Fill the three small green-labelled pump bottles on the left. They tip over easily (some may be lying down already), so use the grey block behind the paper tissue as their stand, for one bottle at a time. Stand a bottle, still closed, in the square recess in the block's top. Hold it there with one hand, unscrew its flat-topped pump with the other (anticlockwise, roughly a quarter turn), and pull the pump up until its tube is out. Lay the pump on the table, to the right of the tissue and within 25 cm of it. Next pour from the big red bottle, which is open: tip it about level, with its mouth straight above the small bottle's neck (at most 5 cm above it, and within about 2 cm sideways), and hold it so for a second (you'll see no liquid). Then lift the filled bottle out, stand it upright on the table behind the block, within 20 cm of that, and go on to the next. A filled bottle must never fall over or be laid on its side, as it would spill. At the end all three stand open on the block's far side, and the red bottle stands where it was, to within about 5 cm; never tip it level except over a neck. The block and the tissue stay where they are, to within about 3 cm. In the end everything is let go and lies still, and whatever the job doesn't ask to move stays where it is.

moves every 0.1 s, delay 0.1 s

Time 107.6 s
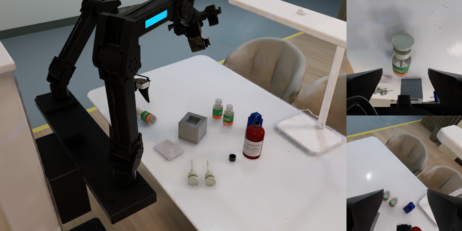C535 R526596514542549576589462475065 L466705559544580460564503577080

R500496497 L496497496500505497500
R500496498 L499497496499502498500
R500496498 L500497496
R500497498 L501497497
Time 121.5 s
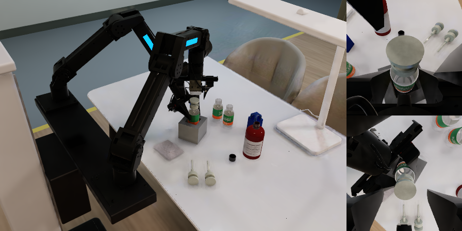C535 R522674524500600500600500495065 L524695523551563442425500434044

R501518502502501500460
R501507502501501500460
R499502500500500500471
R499501500500500500487
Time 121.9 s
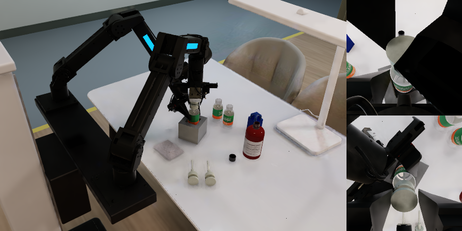C535 R522680525501600501600499495036 L524695523551563442425500434044

R498501500500500500487
R498500500500500500487
R498500500500483500490
R498501500499466500490
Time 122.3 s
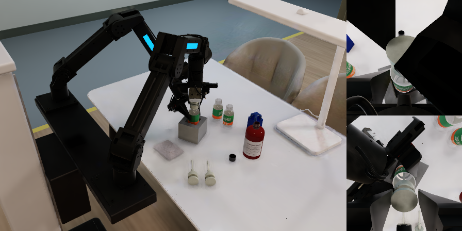C535 R522680525501600501600499496036 L524695523551563442425500434044

R498501500499447500490
R498500499499437499490
R498500498499433499490
R499500499499433499490
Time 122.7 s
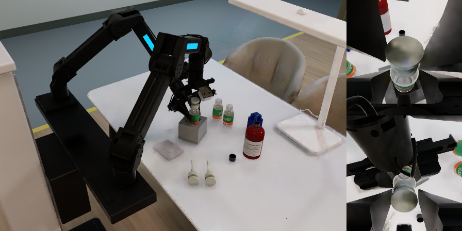C535 R522680525500600502584499554036 L524695523551564443425500434044

R500500499499435499490
R500501500499437499490
R501501500500451499490
R501501501500465499490
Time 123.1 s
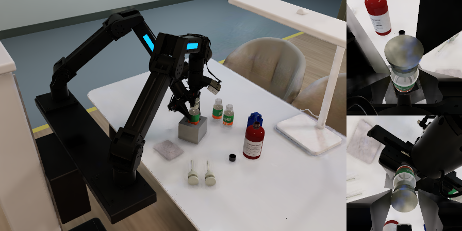C535 R522679525498600501522500597036 L524695523551564442425501434044

R501493501500482499490
R501485501500493499490
R501473501
R501465500
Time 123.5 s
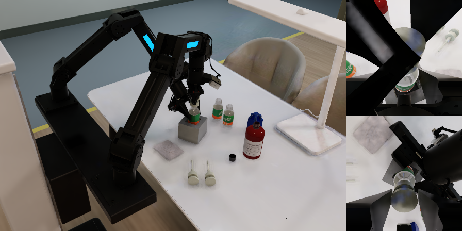C535 R522675525498600501500499600036 L524695523551564442425501434044

R498461496502499498490
R497461494503499498490
R498471497503499498490
R498473495505500497490
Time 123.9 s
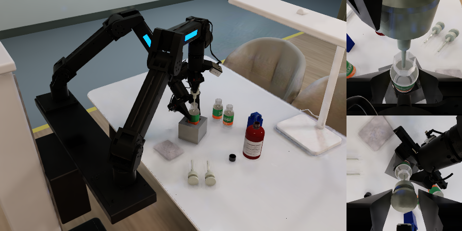C535 R522662525500600504500496600036 L524695523551564442425501434044

R496469491507500496490
R498472496508500496490
R498486493508495495490
R496501484506491495490
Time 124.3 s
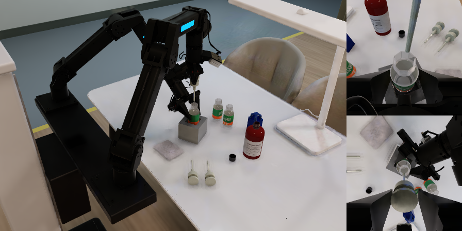C535 R520652521503599511499489599036 L524695523551564442425501434044

R495504476508486493490
R497503475512483490490
R497507475513481489490
R498510478513480489490
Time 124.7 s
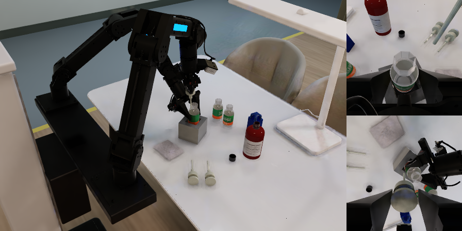C535 R516656509507598519481482596036 L524695523551564442425500434044

R498514481513480489490 L500500500500500500515
R498517482513480488490 L500500500500500500515
R499519484513481487490 L500500500500500500511
R499520485513481487490 L501498501
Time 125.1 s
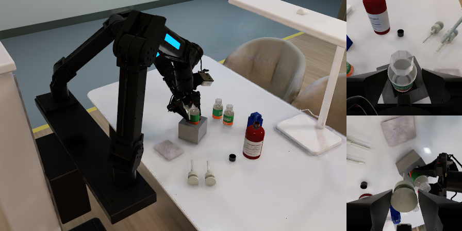C535 R513664497511594533456474586036 L523695522550564442425499434057

R499520486514481486490 L502498501
R500519486514481486490 L501498501
R500517487514481485490 L502498501
R500516488515482485490 L502498501
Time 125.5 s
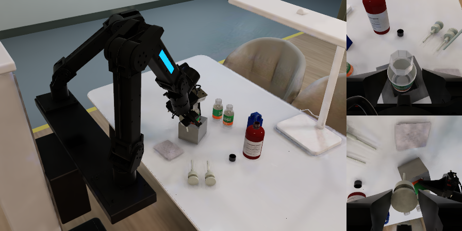C535 R511675488514587547435472571036 L523696522550564442425499434058

R499516487515482485490 L502497501
R500516488515482484490 L502498501
R499516487515482484490 L502498502
R499515487516482484490 L502498502
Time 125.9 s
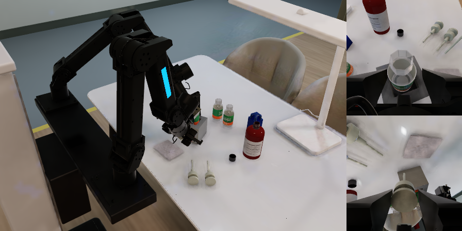C535 R509685479514578561419474552036 L523696522550564442425499434058

R499513488517482483490 L502497501
R498513487517482483490 L502498501
R498511487518482482490 L502498501
R498510487518481482490 L502497502
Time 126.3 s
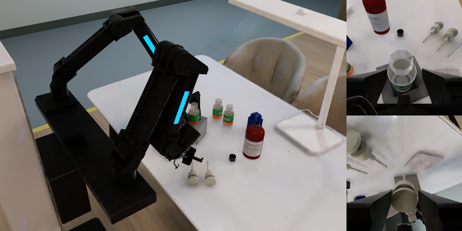C535 R507695471511565575408478532036 L523696522550564442425499434058

R497511486518481482490 L502497501
R493512485517482483490 L502498502
R493505491512487488490 L502498502
R493506496508491492490 L502498501
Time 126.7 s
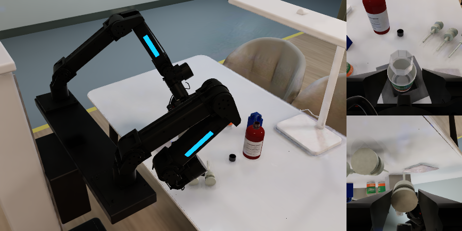C535 R507703464506549587401491512036 L523696522550564442425499434058

R493510498505493495490 L502497501
R494512497504495497490 L502498501
R495509499504496498490 L502498501
R495506499504497499490 L502498501
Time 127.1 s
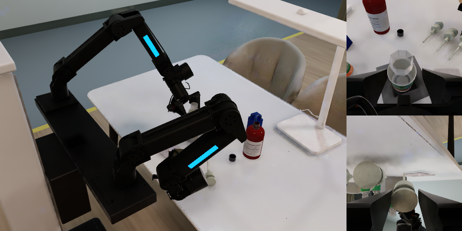C535 R506708462503545589400497505036 L523696522550564442425499434058

R495504499503497499490 L502498501
R495505499 L502498501
R495507498500498500490 L502498501
R496509497 L501498501
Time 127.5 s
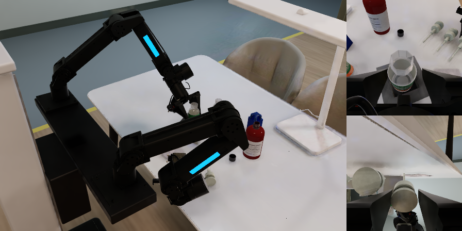C535 R506710462501540591400500502036 L523696522550564442425499434058

R496510496499499501490 L501498501
R496508497
R496506497497501501517
R496504497496501501517
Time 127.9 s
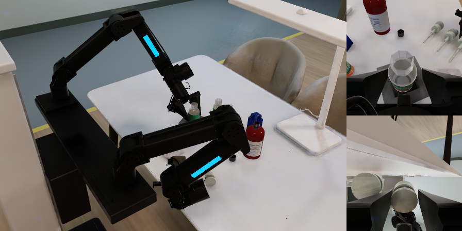C535 R505712462500539592400500500037 L524695522551564442425500434058

R497500499499500501512
R497497500
R498496501
R498496501
